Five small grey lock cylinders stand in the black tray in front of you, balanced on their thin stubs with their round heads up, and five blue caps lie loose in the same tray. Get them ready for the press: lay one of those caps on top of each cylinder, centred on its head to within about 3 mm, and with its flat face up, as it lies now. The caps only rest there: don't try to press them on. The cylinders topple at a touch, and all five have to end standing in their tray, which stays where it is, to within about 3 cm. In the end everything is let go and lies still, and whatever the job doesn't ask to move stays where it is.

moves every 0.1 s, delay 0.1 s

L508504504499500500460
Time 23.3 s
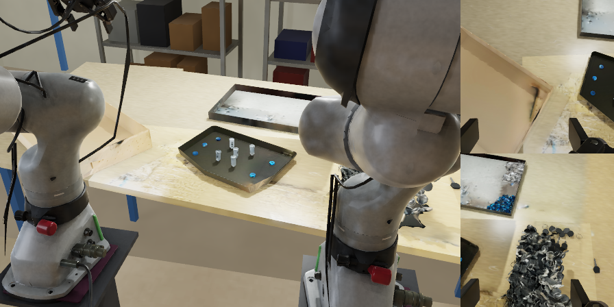C531 R590573489511587548598497482088e544528344 L417576523510589545597502476088e400528374

L516509508498500500460
L532519516495500501460
L547526523494499501460
L560536531492499501464
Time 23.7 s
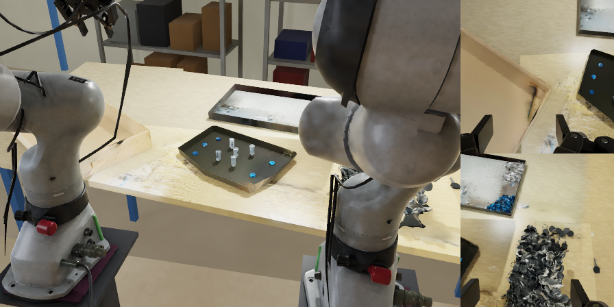C531 R590573489511587548598497482088e544528344 L420579524509590543597502476060e401525377

L567541536490498501474
L569545539488498501483
L570547541488498501494
L570550542488498501500
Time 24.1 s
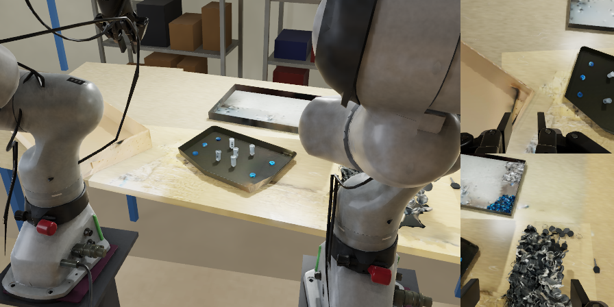C531 R590573489511587548598497482088e544528344 L438591531506593536597503476029e404513393

L570552542488498500500
L569555541488498500500
L568557540488498500500
L566561539488498500500
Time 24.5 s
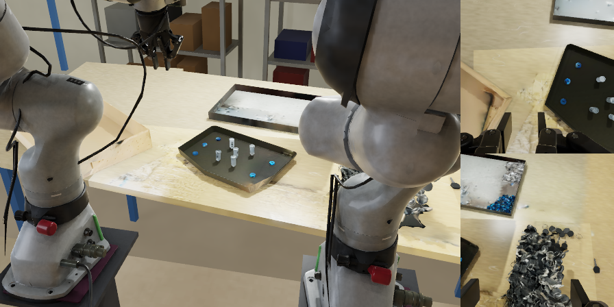C531 R590573489511587548598497482088e544528344 L456606540504597526597502477029e412502419

L562563539489498501500
L557567539490498501500
L554570538490498502500
L550574535490498502500
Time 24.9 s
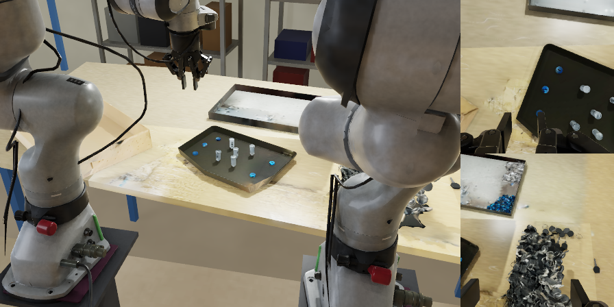C531 R590573489511587548598497482088e544528344 L472625547503599514597501478029e420503447

L547577532490498502500
L540576528491498501500
L533574524492499501500
L523563521495499501500
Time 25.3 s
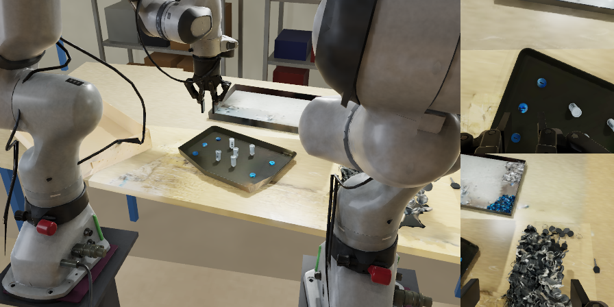C531 R590573489511587548598497482088e544528344 L484646553501600503598500479029e427512472

L515553518
L509537515
L506525513
L504514511
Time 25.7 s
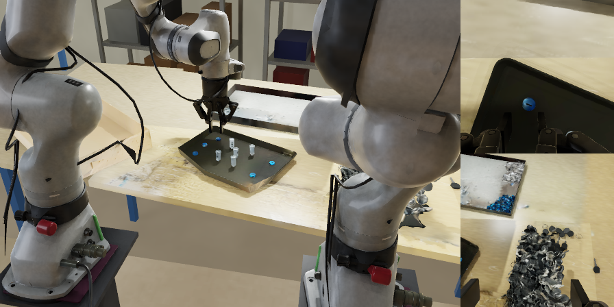C531 R590573489511587548598497482088e544528344 L488663555501600497598499479029e432521485

L503507510
L502502508503500501500
L501500507
L501499507
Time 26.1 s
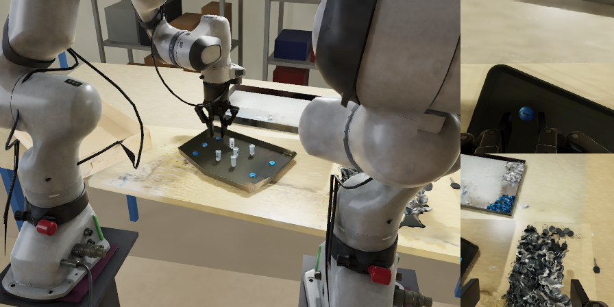C531 R590573489511587548598497482088e544528344 L489666556501600497598499479029e433524487

L500499506
L500499506
L500499506
L500499506
L500499506
L500499505
L500499503
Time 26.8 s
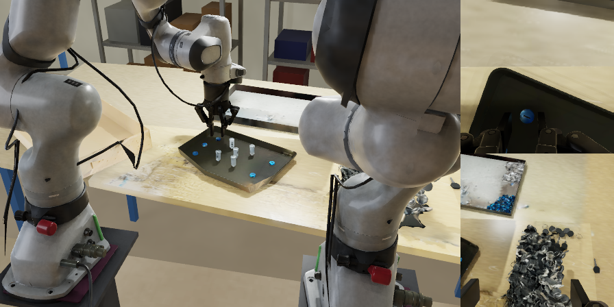C531 R590573489511587548598497482088e544528344 L489666557500600499598500479029e433524487

L500500502
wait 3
L500503499
L501506498
L501508498
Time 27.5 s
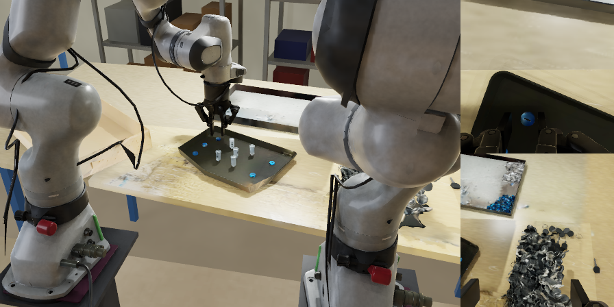C531 R590573489511587548598497482088e544528344 L489666558500600500598500479029e434524487

L501510497
L500511497
L500508497
L500507498
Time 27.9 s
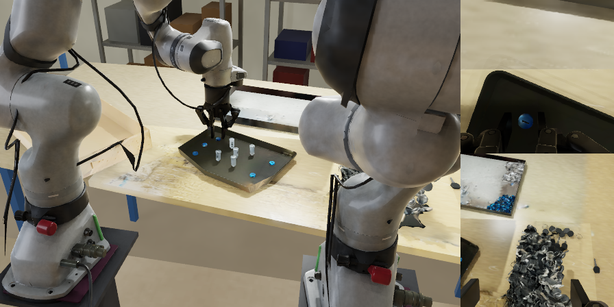C531 R590573489511587548598497482088e544528344 L489668557500600500598500479029e434525488

L500506498
L500506499
L499506499
L499507499
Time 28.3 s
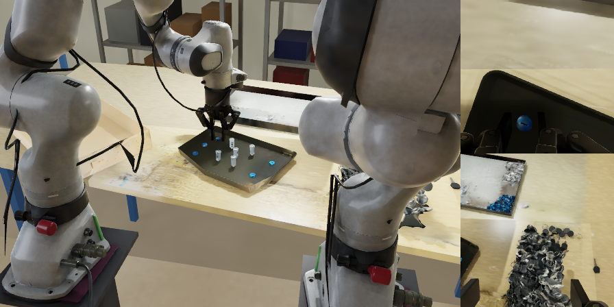C531 R590573489511587548598497482088e544528344 L490670557500600500598500479029e435526488

L500500500
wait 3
L500500500500500500470
L500500500500500500470
L500500500500500500473
L500501499500500500484
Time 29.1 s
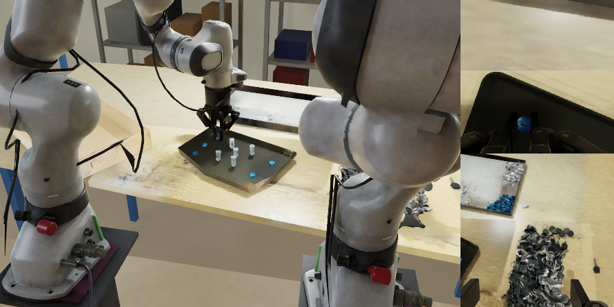C531 R590573489511587548598497482088e544528344 L490670557500600500598500479014e435526488

L500489499500500500488
L500478499500500500488
L505466492500500500488
L509455483
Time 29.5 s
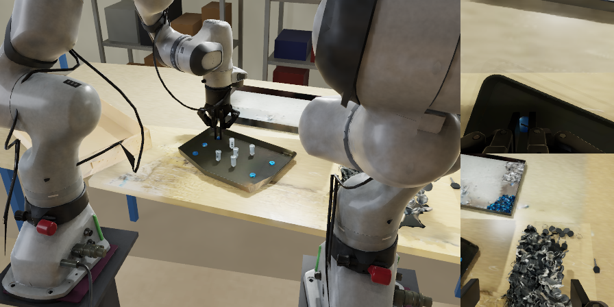C531 R590573489511587548598497482088e544528344 L490668558500600501598500479012e435525488

L518457467
L524462453497499501490
L523479449496499501490
L518492452496499500490
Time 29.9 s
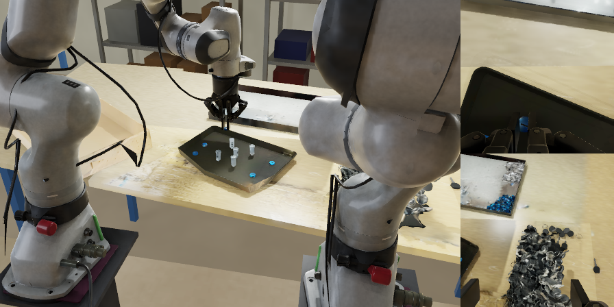C531 R590573489511587548598497482088e544528344 L497659554500600503598500479012e435521483

L507501465496499500490
L499505476497498500490
L495503486498498499490
L496502490
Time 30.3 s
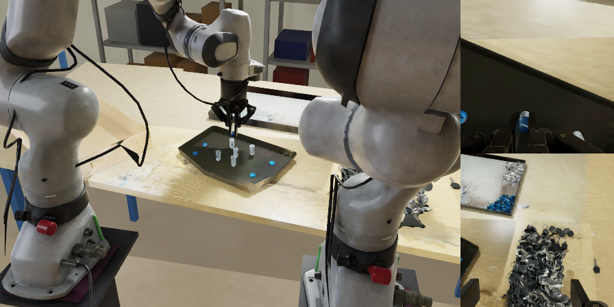C531 R590573489511587548598497482088e544528344 L501660546499600501598501478012e437520480

L497502492
L497502493
L497501494
L497501495
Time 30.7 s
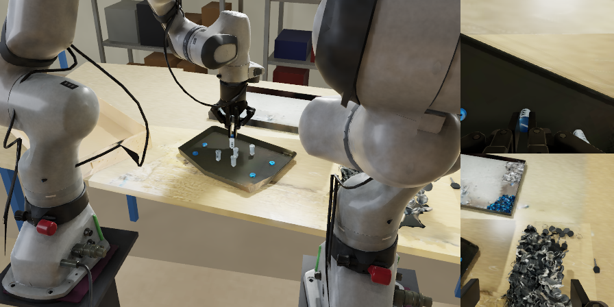C531 R590573489511587548598497482088e544528344 L501660545499600501598501479012e437520480

L498501495
L498501495
L498501495
L498500495
L498500495
L498500495
L499499495
L499499496
L499499496
L499499496
L499499496
L499499496
L499499496
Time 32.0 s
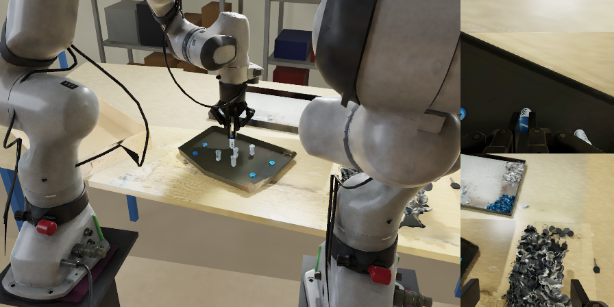C531 R590573489511587548598497482088e544528344 L500661545499600501598501479012e437520480

L498498497
L498497498
L498497499
L499496499
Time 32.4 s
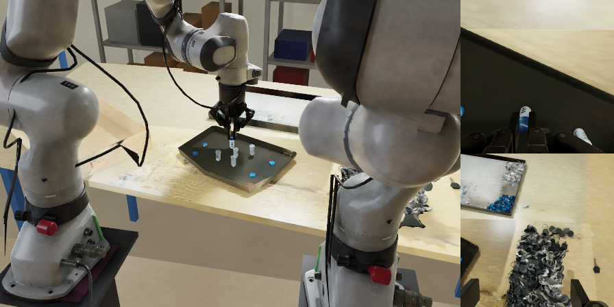C531 R590573489511587548598497482088e544528344 L500662544500600500598500481012e437520480

L499496499
L499496499
L499496499
L499496499
L499496499
L499496499
L499497499
L500498498
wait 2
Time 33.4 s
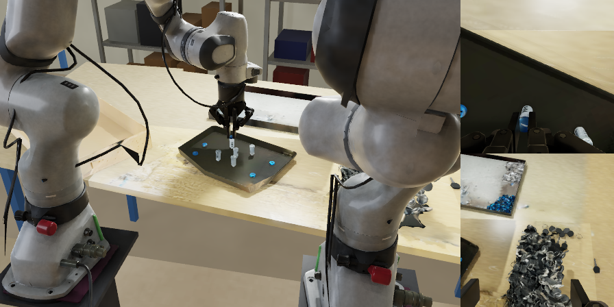C531 R590573489511587548598497482088e544528344 L500661544500600501598500480012e437519479

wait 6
L500502501
L500502501
L500503501
L500503501
L501504501
L501504501
L501504501
L501504501
L501504501
L501504502
L501504502
L501503502
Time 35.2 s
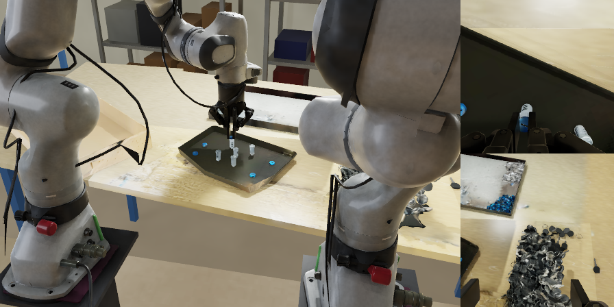C531 R590573489511587548598497482088e544528344 L500661544500600500598500480012e436519479

L501502502
L501502503
L501502503
L501502503
L501502503
L501502503
L502502503
L502501503
L502500503
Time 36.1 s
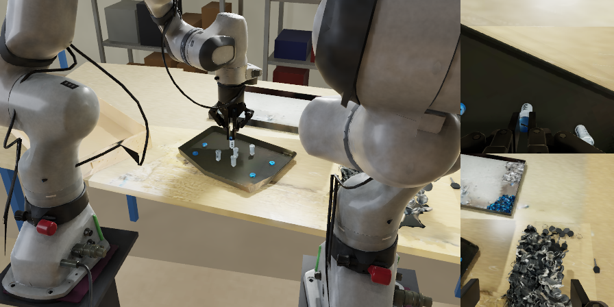C531 R590573489511587548598497482088e544528344 L500661543500600500598500480012e437519479

L502500504
L502500504
L502500504
L502500504
L502500503
L502500503
L501500502
hold
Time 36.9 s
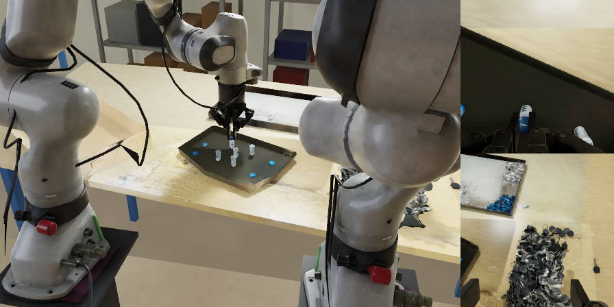C531 R590573489511587548598497482088e544528344 L500661544500600500598500480012e437519480

hold
hold
hold
hold
L500500501
L500501501
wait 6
L499500501500500501517
L499500501500500501517
L500500501500501501517
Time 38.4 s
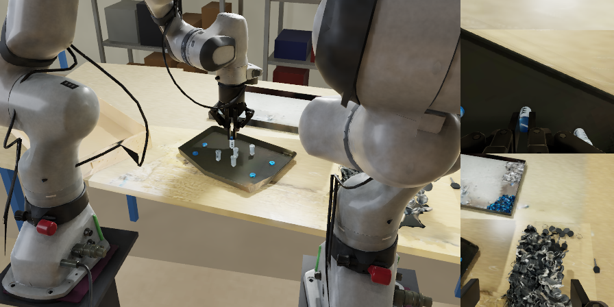C531 R590573489511587548598497482088e544528344 L500662544501600500598499480016e437520480

L500500500500501501508
L500492500
L499485499
L488481500
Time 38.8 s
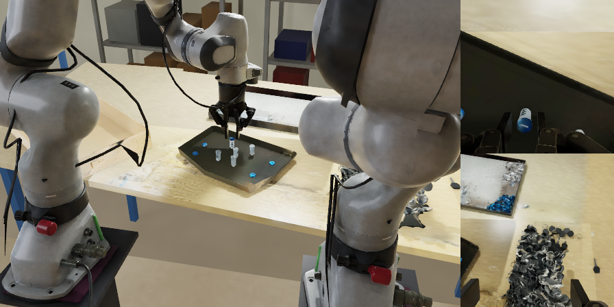C531 R590573489511587548598497482088e544528344 L501661545501600500598499480029e437520480

L477479500
L455489502
L437501502
L435514499
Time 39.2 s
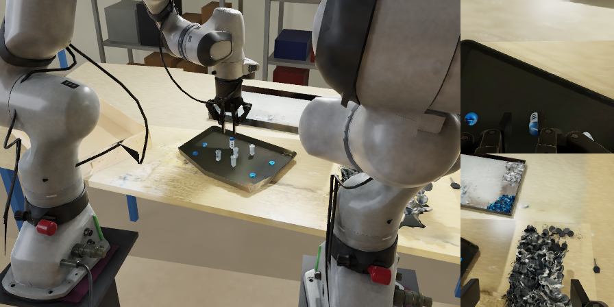C531 R590573489511587548598497482088e544528344 L496659548500600501598500478029e435519480

L444522497
L466522493
L485519491
L497515491
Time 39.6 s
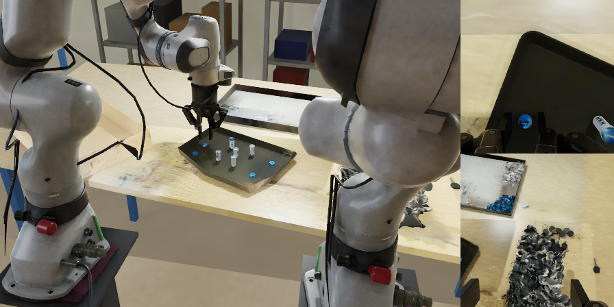C531 R590573489511587548598497482088e544528344 L480665550499600500598501479029e431518481

L501512493
L501508495
L500506496
L499504497
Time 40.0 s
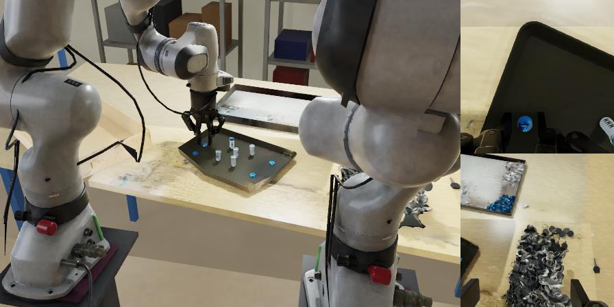C531 R590573489511587548598497482088e544528344 L479669549500600499598500479029e431520483

L499502497
L499501497
L499501497
L499500497
L499500497
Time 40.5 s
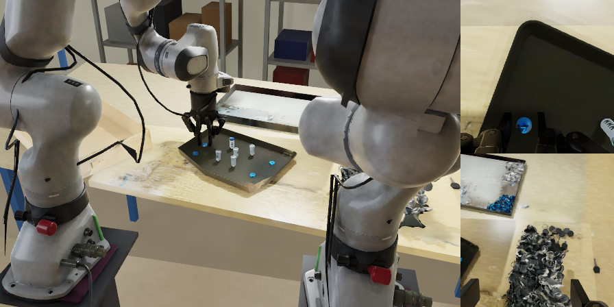C531 R590573489511587548598497482088e544528344 L480670549500600499598500479029e431520483

L498500497
L498500497
L498500497
L498500497
L498500497
L498500497
L498500497
L498500497500499500471
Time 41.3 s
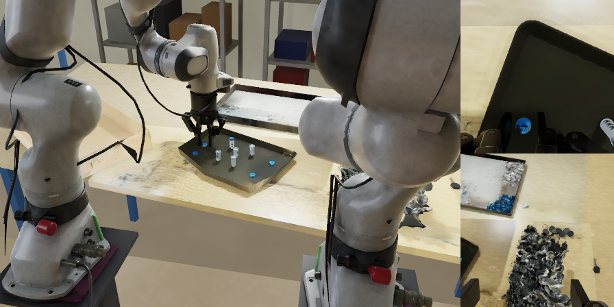C531 R590573489511587548598497482088e544528344 L480670549500600500598500479029e431520483

L498500497500499500471
L498500497500499500474
L499499496500499500484
L499488496500499500488
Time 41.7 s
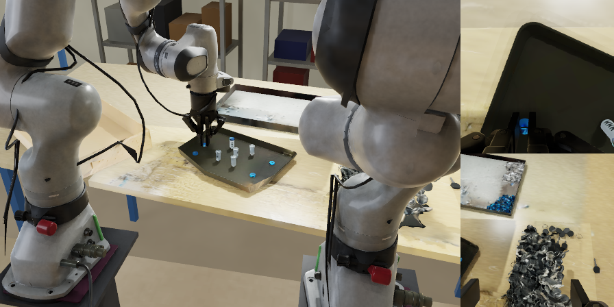C531 R590573489511587548598497482088e544528344 L480670549500600500598500479012e431520483

L499477496500499500488
L504464485499499500488
L509454474
L519456451
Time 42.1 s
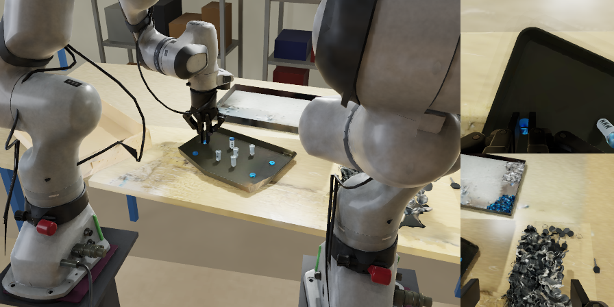C531 R590573489511587548598497482088e544528344 L480666549501600501598500479012e431518481

L526461434
L525477432
L520489438498498501490
L509498458498497501490
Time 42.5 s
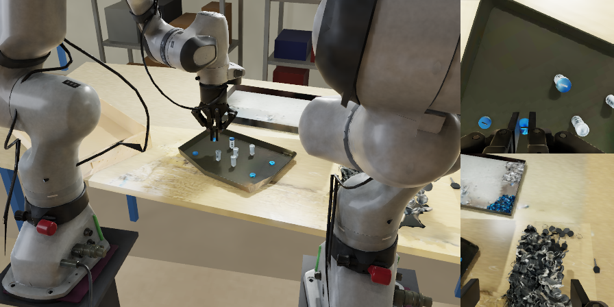C531 R590573489511587548598497482088e544528344 L489658535501600501597500477012e431512472

L502502477499497500490
L499502491499497500490
L498501497500497500490
hold
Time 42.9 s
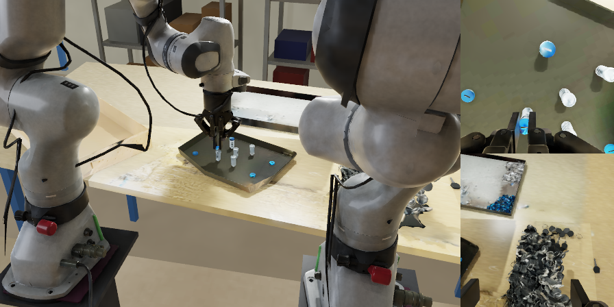C531 R590573489511587548598497482088e544528344 L490660527499600500597501477012e432511469

L500500500
L500500501
L500501501
hold
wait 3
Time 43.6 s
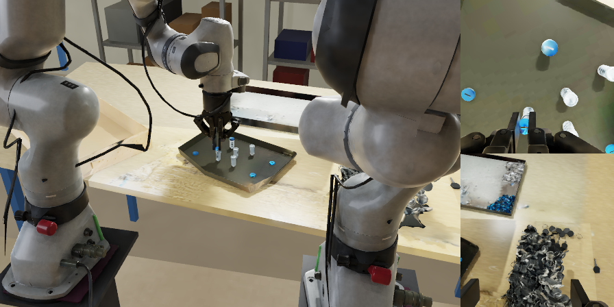C531 R590573489511587548598497482088e544528344 L490660527500600500598500478012e432511469

hold
hold
hold
hold
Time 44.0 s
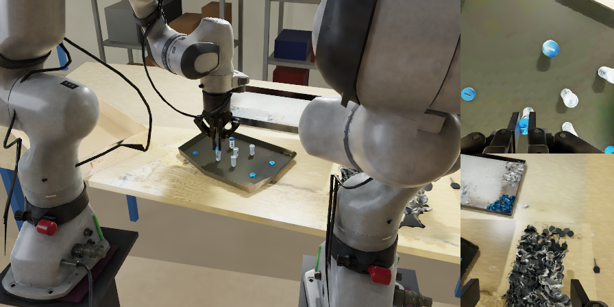C531 R590573489511587548598497482088e544528344 L490660527499600500598501480012e432511469

L501500501
L502501501
L502502501
L502502502
L502502502
L502502502
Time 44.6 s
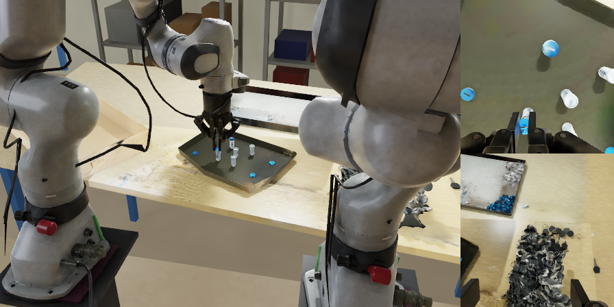C531 R590573489511587548598497482088e544528344 L490661527499600500598501480012e432511469

L502501502
L502500502
L502500502
L502500503
L502500503
L502500502
L502500502
L502500502
L501499502
L502499502
L502499502
L501499502
L501500502
L501500502
L501500502
L501500502
L501499502
L501499502
L501500502
